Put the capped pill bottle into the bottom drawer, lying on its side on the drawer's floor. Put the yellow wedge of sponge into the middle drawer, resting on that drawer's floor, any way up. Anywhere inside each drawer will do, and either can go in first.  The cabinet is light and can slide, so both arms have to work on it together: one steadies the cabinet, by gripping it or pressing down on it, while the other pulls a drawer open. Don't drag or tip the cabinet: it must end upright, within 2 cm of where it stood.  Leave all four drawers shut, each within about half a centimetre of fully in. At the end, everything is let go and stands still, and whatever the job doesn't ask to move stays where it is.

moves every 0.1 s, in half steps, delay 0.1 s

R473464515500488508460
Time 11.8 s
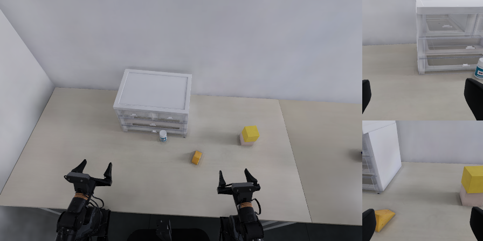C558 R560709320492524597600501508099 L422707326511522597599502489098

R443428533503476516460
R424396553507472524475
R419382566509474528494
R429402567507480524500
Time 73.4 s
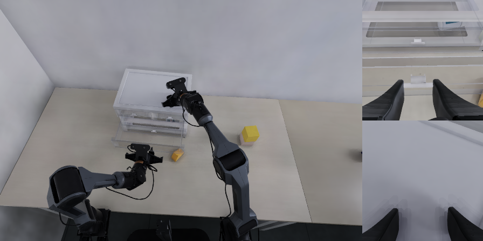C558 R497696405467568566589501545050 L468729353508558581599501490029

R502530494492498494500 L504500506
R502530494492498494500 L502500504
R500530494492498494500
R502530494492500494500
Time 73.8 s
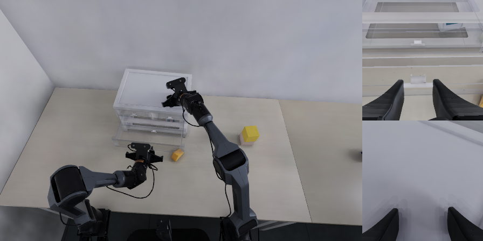C558 R497696405467568566589501545050 L468729354508558581600501490029

R500530494492500494500
R500530494492500494500
R502530494492498494500 L502500500500500500536
R500530494492498494500 L502500498500500500536
R500530494492498494500 L504502496500502500524
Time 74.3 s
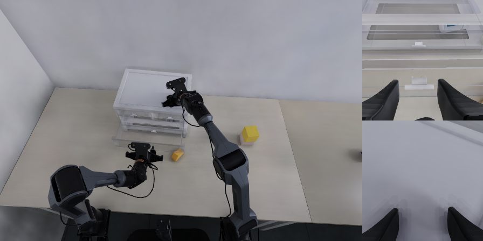C558 R497696405467568566590501545050 L468728355507557582600501491049

R502530494492498494500 L504504494498502498506
R500530494494498494500 L504504494
R500530494494498494500 L504506494
R502530494492498494500 L504504494
R502532494492498494500 L502506466
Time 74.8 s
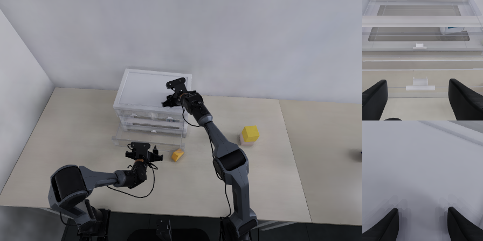C558 R497696405467568566590501545050 L468728355507556582600501491063

R500530494492498494500 L501506436500504500500
R502530494492498494500 L500502444
R502530494492498494500 L521506471508504500500
R502532494492498494500 L550516492516510499500
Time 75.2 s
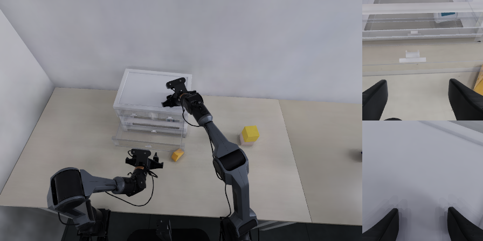C558 R497696405467568566590501545050 L469730347509557582599502488063

R502532494492498494500 L566524497520514501500
R502530494492498494500 L578528497520518497500
R502530494492498494500 L580528494518520495500
R502532494492498494500 L576526495516520493500
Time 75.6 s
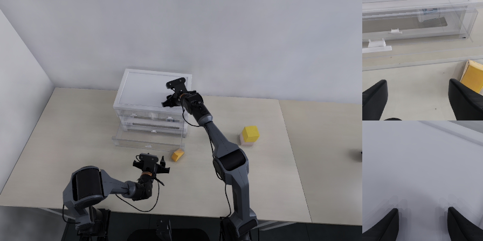C558 R497696405467568566590500545050 L478736346514551585598504481063

R502530494492498494500 L556516496512516493500
R502530494492498494500 L546512494508514494500
R502532494492498494500 L542512492508512494500
R502530494492498494500 L540512490506512496500
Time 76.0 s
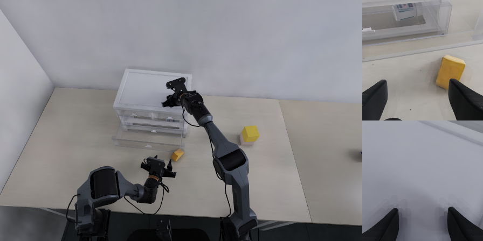C558 R497696405467568566589500545050 L487741345523547585596503472063

R502530494492498494500 L534510490506510496500
R502532494492498494500 L528506493506508496500
R502530494492498494500 L524504495506506496500
R502530494492498494500 L524502497506506496500
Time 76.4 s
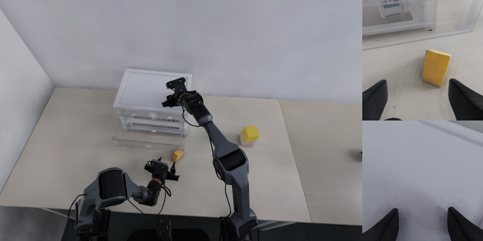C558 R497696405467568566589500545050 L491744343528545585595503468063

R502532494492498494500 L522500495506506496500
R502530494492498494500 L522500495504506496500
R502530494492498494500 L520500495504506496500
R502532494492498494500 L516498497504504496500
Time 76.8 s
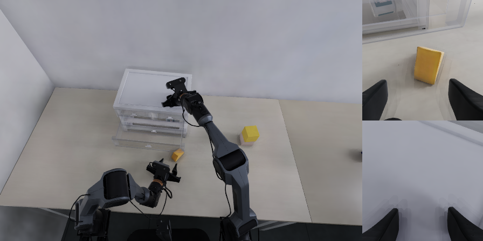C558 R497696405467568566589500545050 L494745342531544584594502465063

R502532494492498494500 L512496499
R502530494492498494500 L508492502
R502530494492498494500 L508492502
R502530494492498494500 L506492502
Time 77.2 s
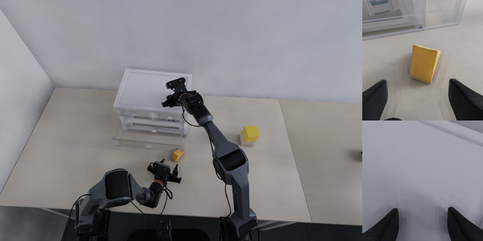C558 R497696405467568566589500545050 L494746342532544584593501464063

R502530494492498494500 L506492502
R502530494492498494500 L506494500
R502532494492498494500 L504496500
R502532494492498494500
